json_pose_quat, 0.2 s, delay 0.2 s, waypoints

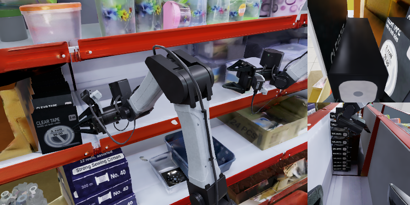R 324 -11 455, 14 99 5, -12 -4 99, 70. L 376 561 388, 11 98 -14, 99 -11 3, 27. Camera -257 573 758, 81 -37 -45, -43 -90 -4
{"right": {"position": [0.324, -0.011, 0.455], "rotation": [0.091, 0.009, 0.688, 0.720], "gripper": 0.070}, "left": {"position": [0.376, 0.561, 0.388], "rotation": [0.429, -0.556, -0.513, -0.493], "gripper": 0.027}}

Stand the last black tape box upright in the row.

{"right": {"position": [0.323, -0.010, 0.455], "rotation": [0.095, 0.008, 0.690, 0.717]}, "left": {"position": [0.376, 0.560, 0.386], "rotation": [0.425, -0.562, -0.509, -0.494], "gripper": 0.050}}
